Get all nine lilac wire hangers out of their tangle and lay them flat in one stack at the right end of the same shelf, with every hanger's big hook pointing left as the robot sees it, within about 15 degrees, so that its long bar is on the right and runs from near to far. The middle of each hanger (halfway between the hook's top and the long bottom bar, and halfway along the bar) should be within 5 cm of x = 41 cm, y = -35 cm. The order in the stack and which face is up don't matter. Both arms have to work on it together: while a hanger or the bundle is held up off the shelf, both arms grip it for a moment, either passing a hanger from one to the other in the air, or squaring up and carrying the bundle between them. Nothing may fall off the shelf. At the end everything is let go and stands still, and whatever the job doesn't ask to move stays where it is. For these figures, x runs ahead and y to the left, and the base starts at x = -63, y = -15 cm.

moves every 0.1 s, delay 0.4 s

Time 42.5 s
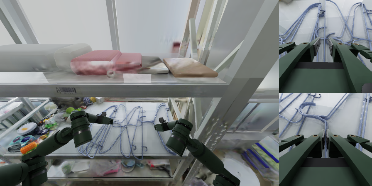C533 R530650364485581557597502524004e589630283 L445644371508581558599499487025e382619301 E500534

R500500500500500500521 L500503499
R500500500500500500521 L500505499
R500499500500500500518 L500510499e508513489
L500513499e510518485
R500492499 L500515497
R500485498501500500500 L500515498
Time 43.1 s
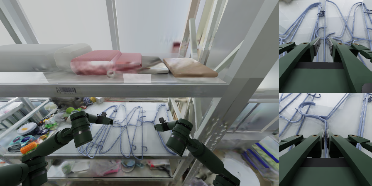C533 R531650364485581557597502523012e589630283 L445645371508581558599499487025e383620300 E500534

R502473497505500501500 L500512499
R505464496509500502500 L499508499e510512488
R506462495510500502500 L500505499e514513488
R507463495510501501500 L501504499
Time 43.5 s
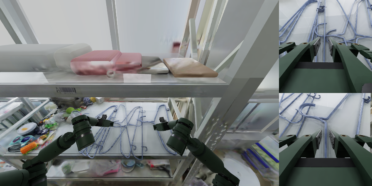C533 R531648364485581557597501523023e589630284 L445650371508581558599499487025e385625295 E500534

R506473496508501501500
R503483497506500501500
R502492499 Le508505496
Le508505496
